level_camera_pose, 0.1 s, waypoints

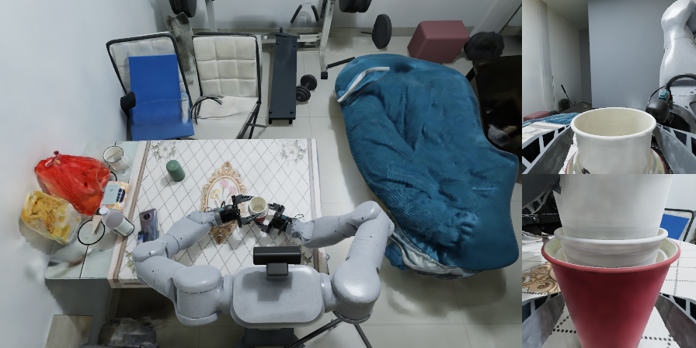R -17 1261 489, -84 23 49, 50 0 87, 76. L -23 1183 490, 96 -11 27, 27 1 -96, 70. Camera 1315, -1 88 48, 100 1 0
R496815372416523549550500587076 L494796372596489527527501404070

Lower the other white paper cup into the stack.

R496815372416523548550500587070 L494796372596489527527502404083
